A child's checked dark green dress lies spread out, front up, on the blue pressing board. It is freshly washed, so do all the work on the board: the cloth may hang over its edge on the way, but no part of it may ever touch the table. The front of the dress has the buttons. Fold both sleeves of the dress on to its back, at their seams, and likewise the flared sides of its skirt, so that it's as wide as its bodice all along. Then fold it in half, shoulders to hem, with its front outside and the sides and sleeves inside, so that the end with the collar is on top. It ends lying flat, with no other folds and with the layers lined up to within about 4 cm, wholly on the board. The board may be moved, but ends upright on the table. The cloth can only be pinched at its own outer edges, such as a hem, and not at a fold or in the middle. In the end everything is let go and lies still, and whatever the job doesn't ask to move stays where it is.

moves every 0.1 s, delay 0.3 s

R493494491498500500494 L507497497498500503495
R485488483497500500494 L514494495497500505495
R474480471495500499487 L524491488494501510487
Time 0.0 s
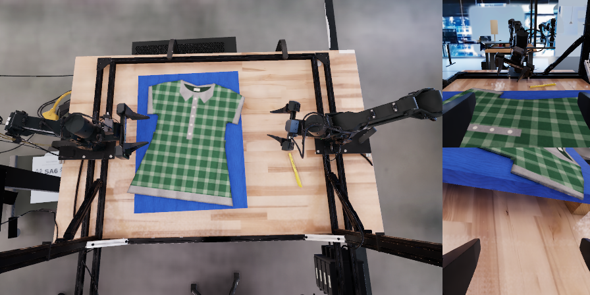C576 R544734331415545527513469594080 L443701313600494506506503400080

R467476462493500499489 L531493483492502515489
R462479455492500499482 L528503471491503519478
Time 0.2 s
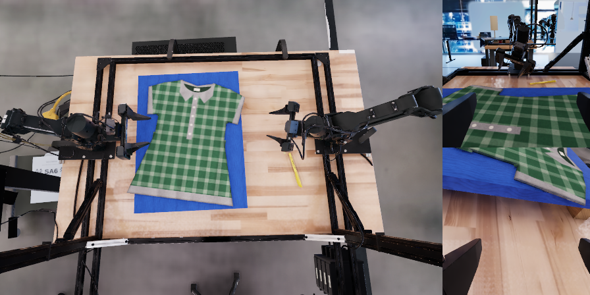C576 R542731329414545525513470595076 L444701312600498506506502400077

R460483453492500499487 L522513464491504522483
R459489452493501498481 L509523459495504522477
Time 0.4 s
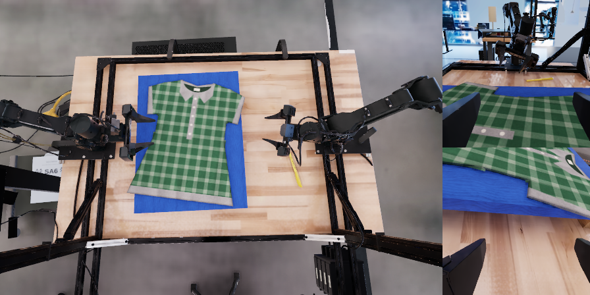C576 R537728322415547523512473596068 L449699310600506505505498400070

R459492451493501498487 L499526459497504520485
R458496451493500498482 L489527460500504516484
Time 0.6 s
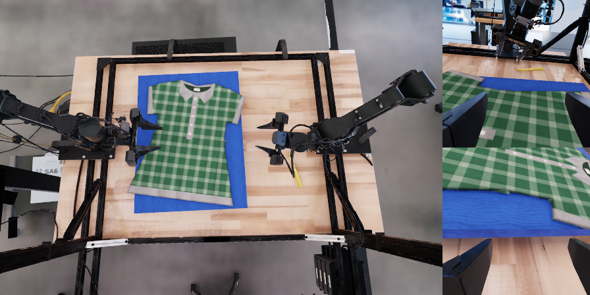C576 R529724313416550521511479597057 L455700303598520502503492400056

R458499451493500498488 L484526463502504514491
R458500451493501499490 L479524463505505511493
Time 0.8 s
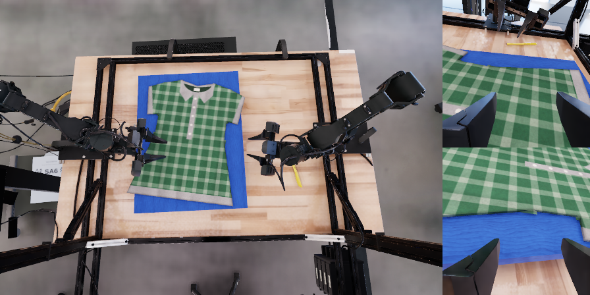C576 R521722303417552519511483598046 L456706295593536498502489401042

R458501451493501499500 L475522465507506509500
R459502452494501499500 L473519468507506506500
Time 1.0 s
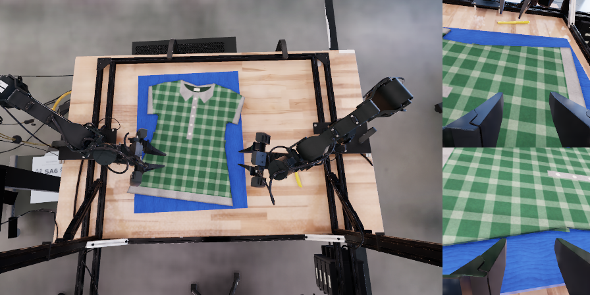C576 R512722293417554516511488599035 L453712287589546496500490400033

R460503453495500499500 L473516472507506504500
R468503463496500499500 L478510479506505502500
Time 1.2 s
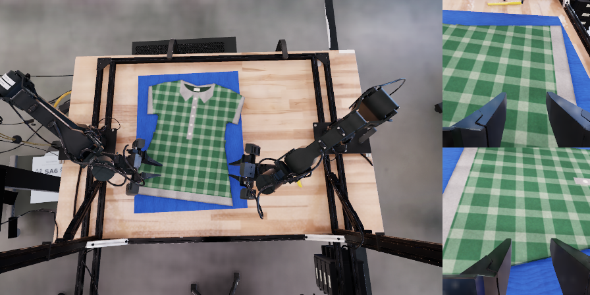C576 R504722283418556514512492599029 L449717280585553494497495400029

R476502472496500499500 L483508484505504501500
R488502487 L492504492503502500500
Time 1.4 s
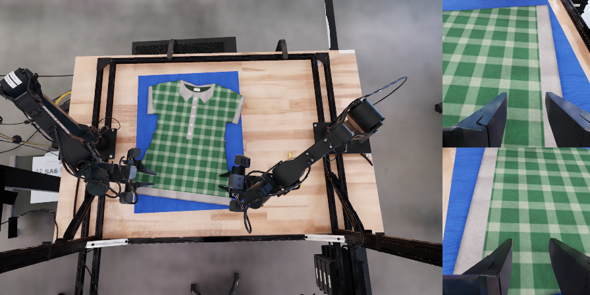C576 R496723273419557512512496599028 L443721273583556493492499400029

R496501496 L498501497
hold
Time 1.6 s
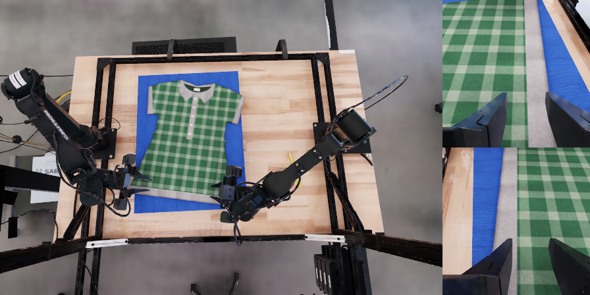C576 R490723266419558510512499599028 L439723270582557493489503401029

hold
hold
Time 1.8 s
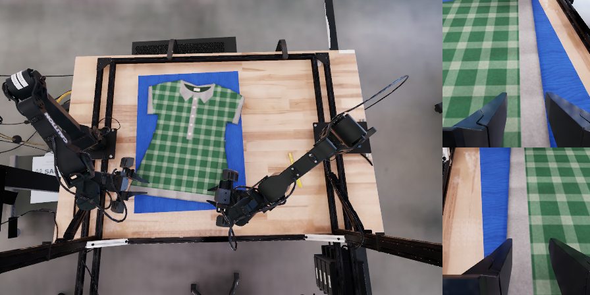C576 R488724264419558510512500599028 L437723268582557493488505401029

hold
R499512494 L499511493
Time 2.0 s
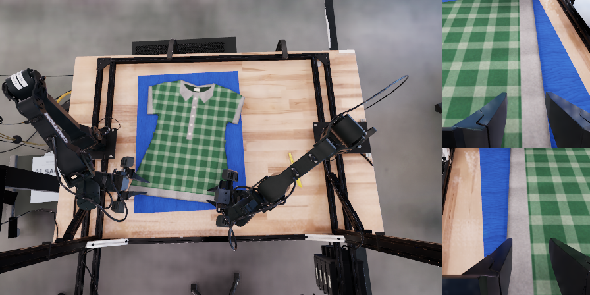C576 R488724264419558510512500599028 L438723268582557493488505401029

R498523486 L497523486
R498527488 L497527488
R499524494 L499524494
R500513499500500500471 L500514499500500500471
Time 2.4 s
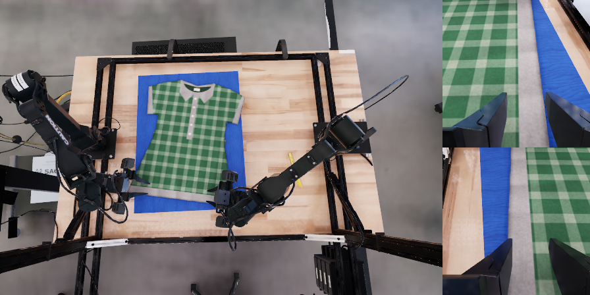C576 R487727262420559510512500599028 L437726267582557493487506401029

R500505500500500500471 L500505500500500500471
R500500500500500500484 L500500500500500500483
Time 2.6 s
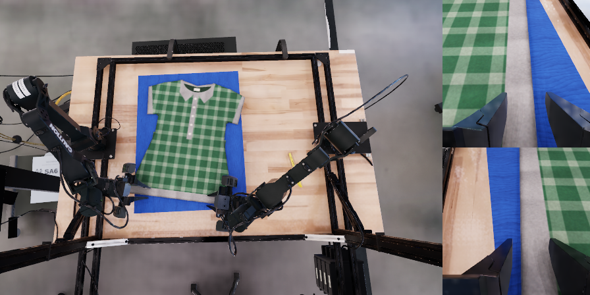C576 R487732260420559510512500599028 L437731264582557493488505401029

R500500500500500500488 L500500500500500500488
R500499500500500500488 L500500500500500500488
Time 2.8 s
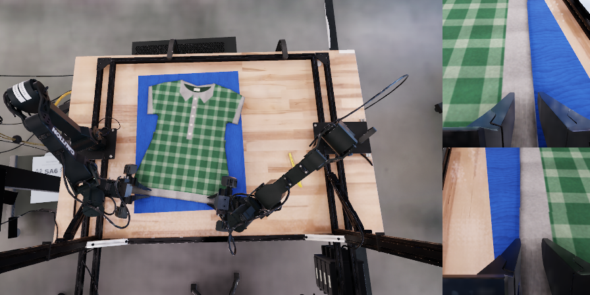C576 R487734260420559510512500599014 L437733264582557493488505401014

R500499500500500500488 L500500500500500500488
hold
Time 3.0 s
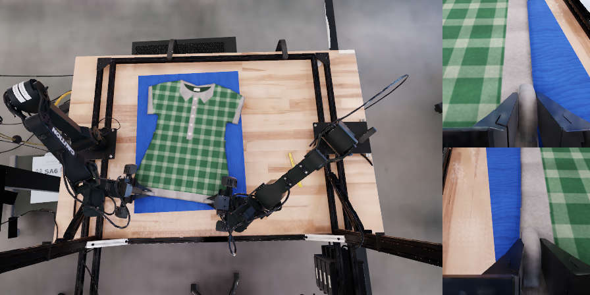C576 R487734259420559510512500599012 L437734264582557493488505401012

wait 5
R502486502498500501490 L499486503498500500490
R504472505496500501490 L497471505496499500490
R507454506491499501490 L497453503491499501490
R509444505487498501490 L498444501487499502490
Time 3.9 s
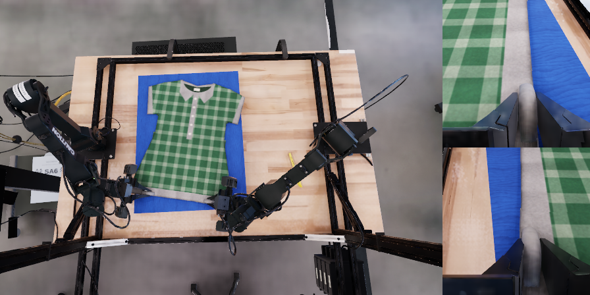C576 R487733260419559510512500599012 L437733264582557492488504401012

R510436498479497502490 L502434492478498502490
R510432491473497502490 L503431486473497503490
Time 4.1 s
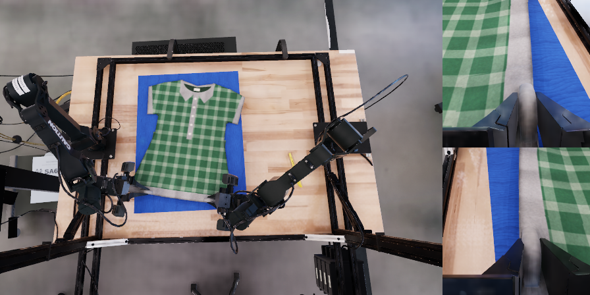C576 R488726261419558507512504599012 L436726265582557491488501401012

R510428491470497502490 L505427484469496503490
R509427492469497503490 L505427486469496503490
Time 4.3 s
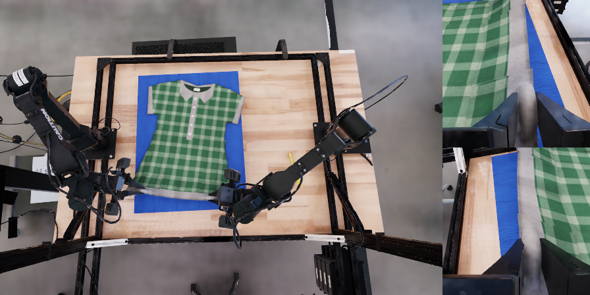C576 R490714261418558500510515598012 L436714264581557486489490401012

R509428500469497502490 L505427495469497503490
R508429507469496502490 L505428502469497502490
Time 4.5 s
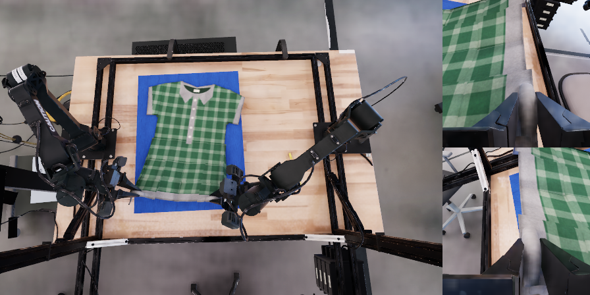C576 R492700259418555487508534594012 L437699261581554477492471405012

R508430519470496501490 L505430512470497502490
R507432526471497501490 L505431519471497501490
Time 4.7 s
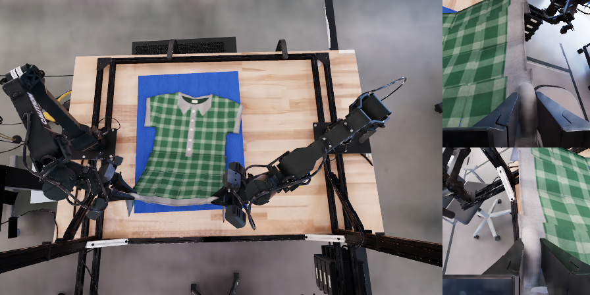C576 R493685257417549474506554584012 L439684258581550468496451413012

R507435533472497501490 L505434528472497501490
R506437536473497501490 L504437531473497501490
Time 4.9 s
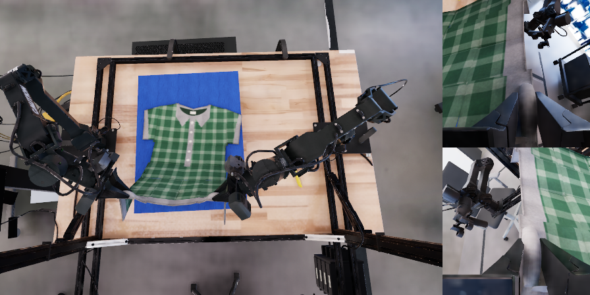C576 R495670260417542463504571571012 L440669259581543460499433425012

R505437537472497500490 L504436532473497501490
R505436536470497500490 L503435530472498500490
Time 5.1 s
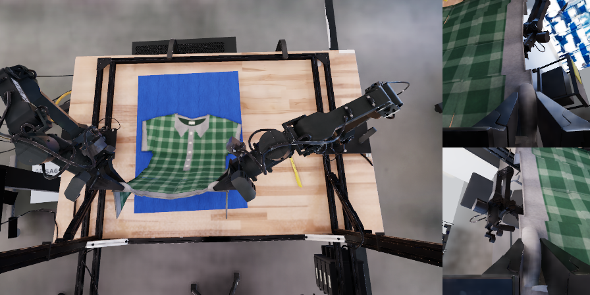C576 R496656265418533454502583555012 L442655264582535455502420440012

R504434530465498500490 L502432528472498500490
R503431526461498500490 L501430523472500500490
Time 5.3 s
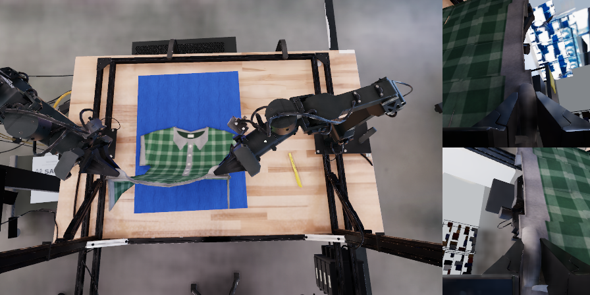C576 R496643273418523447501593538012 L443642271583527451504410457012

R502431521460499499490 L500431520473500499490
R501434519460499499490 L499433518474500499490
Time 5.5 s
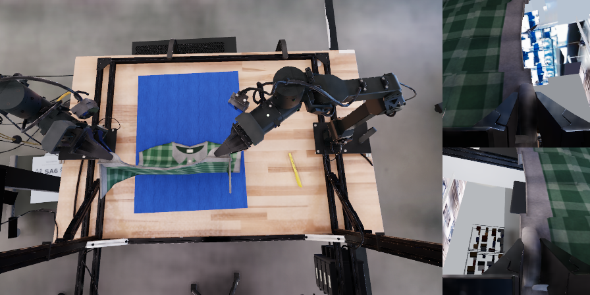C576 R497629280419511442501599516012 L444628278584516449504403476012

R501478495487500500490 L500477494488500500490
R500520473514500500490 L500520472502500500490
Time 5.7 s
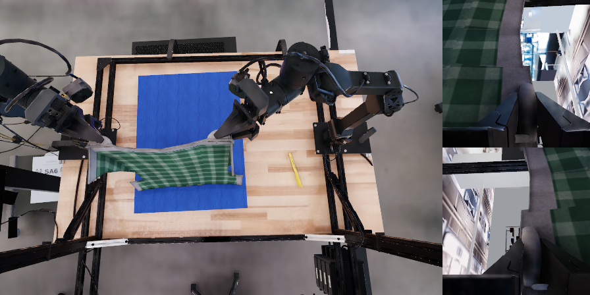C576 R498615285419494441501599489012 L445614283585506448504400496012

R500538466524500500490 L503539467509499500490
R500532472520500500490 L502531474507499500490
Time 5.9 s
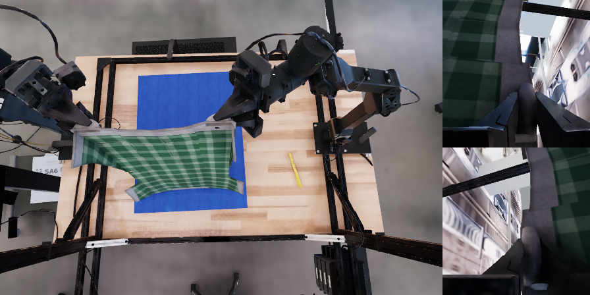C576 R498603288419481444502594466012 L445602286585496447503401512012

R500516485510500501490 L500516485
R500506495504500500490 L500504495
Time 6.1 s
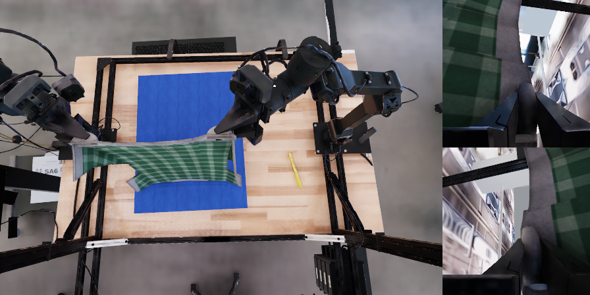C576 R498610281420489442502598479012 L445609279585499447503400508012

hold
hold
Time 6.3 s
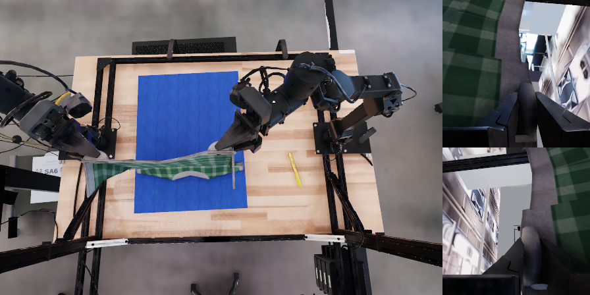C576 R498615276420496441501600491012 L446614274585502447504400503012

hold
hold
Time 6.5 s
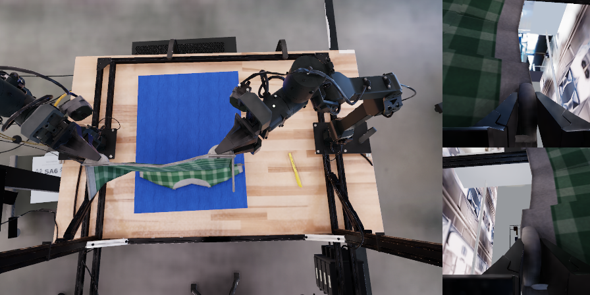C576 R498616276420497441502600492012 L446615273585502448504400503012

hold
hold
